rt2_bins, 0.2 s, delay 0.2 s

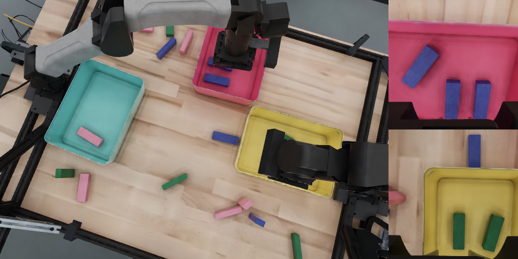R -32 -226 82, -2 28 -96, 100 5 0, 44. L 201 33 53, 2 -6 -100, -99 -10 -2, 38. Camera -119 1 710, 16 5 -99, 31 -95 0

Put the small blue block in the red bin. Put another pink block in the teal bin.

0 106 130 135 123 130 128 99 130 141 135 126 126 158 101
